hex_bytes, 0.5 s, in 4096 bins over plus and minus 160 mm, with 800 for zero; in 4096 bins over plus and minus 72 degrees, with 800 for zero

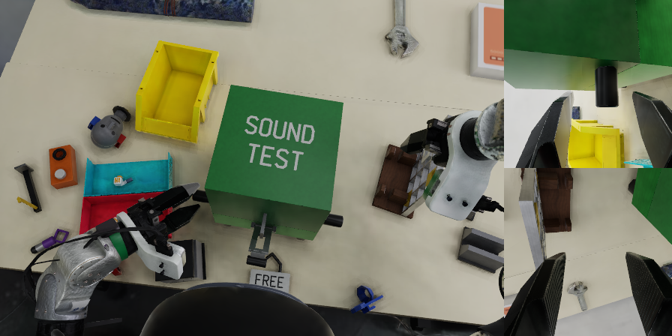R 238 490 239, -16 94 30, -94 -24 25, 42. L -90 572 195, 77 26 58, -7 94 -32, 42. Camera 683, 0 92 40, 100 0 0

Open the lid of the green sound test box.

8008008008008008008277F88088648028018037C5
